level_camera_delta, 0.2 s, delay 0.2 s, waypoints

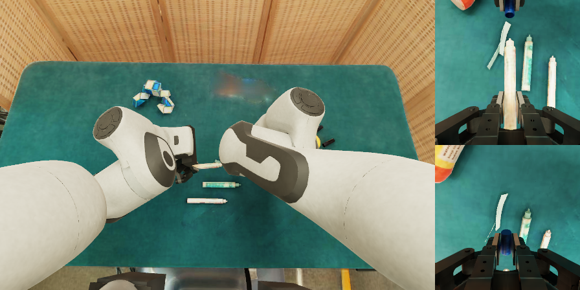R 81 743 245, -26 96 -3, 9 -1 -100, 14. L -62 746 232, 40 92 4, 9 0 -100, 14. Camera 858, 1 93 37, 100 -1 0

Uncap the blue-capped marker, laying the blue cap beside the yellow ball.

R560500510500499500486 L490512506499506500486
